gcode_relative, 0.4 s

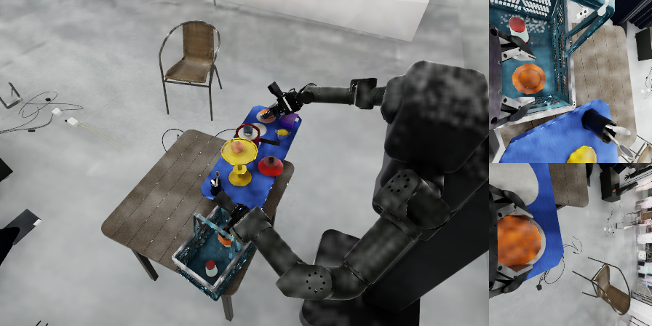R 625 -461 155, 72 -16 -67, -22 -98 0, 81. L 518 250 151, 48 -14 -87, -27 -96 0, 67. Camera 228 750 1192, 26 -60 -75, -92 -39 0

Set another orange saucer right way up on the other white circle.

T1 G91 G1 X-0.2 Y0.3 Z-8.1 A0.0 B0.0 C0.0 S39.4
T2 G91 G1 X0.0 Y0.0 Z0.0 A0.0 B0.0 C0.0 S65.8
